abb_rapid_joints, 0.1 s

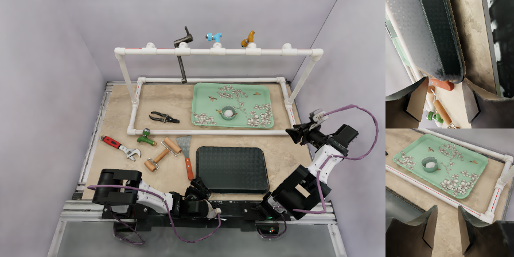R joints -48 76 55 -30 -72 -50, 304 -414 215, 84 48 -25, 50 -87 0, 34. L joints -94 97 35 9 -42 42, 110 -12 34, 63 -49 -61, -55 28 -79, 56. Camera -164 -8 998, 51 2 -86, 1 -100 -2
T_ROB_R: MoveAbsJ [-47.6,75.6,54.6,-30.3,-71.6,-50.3], vmax, fine, tool0;
T_ROB_R: g_MoveTo 34.3;
T_ROB_L: MoveAbsJ [-94.2,97.3,34.8,9.1,-41.6,42.1], vmax, fine, tool0;
T_ROB_L: g_MoveTo 56.4;

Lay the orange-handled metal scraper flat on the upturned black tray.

T_ROB_R: g_MoveTo 33.5;
T_ROB_L: MoveAbsJ [-97.2,90.8,38.8,-6.2,-42.1,36.3], vmax, fine, tool0;
T_ROB_L: g_MoveTo 58.0;
